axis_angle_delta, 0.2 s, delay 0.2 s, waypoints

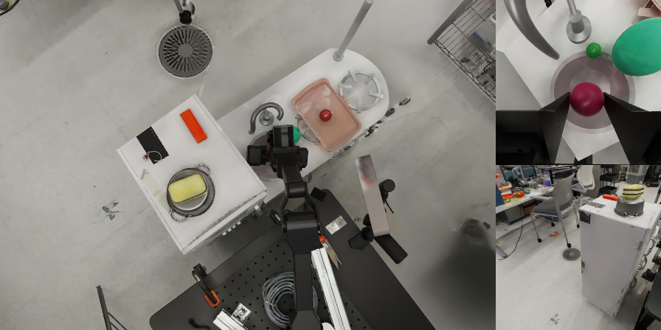R 448 -234 -313, 33 -4 -94, -56 -81 -16, 47. Camera 280 -25 1146, 12 -8 -99, -56 -83 0

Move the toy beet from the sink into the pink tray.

position: -0.7 -2.1 5.1; rotation: -0.51 0.17 -0.85 7.7; gripper: 4.2
